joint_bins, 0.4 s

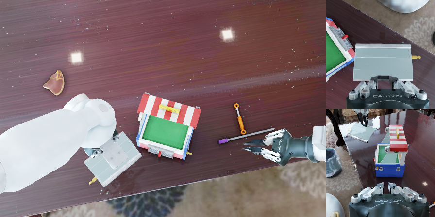R joints -8 2 -49 107 54 -3 -38, 399 -234 178, 33 69 -64, 90 -44 0, 12. L joints -64 -71 120 -100 -22 -3 41, 471 146 156, 10 4 -99, -50 87 -2, 26. Camera 183 38 1148, 35 -7 -93, -19 -98 0

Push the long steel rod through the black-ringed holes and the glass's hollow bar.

128 128 128 128 128 128 128 32 130 140 116 118 93 175 124 0
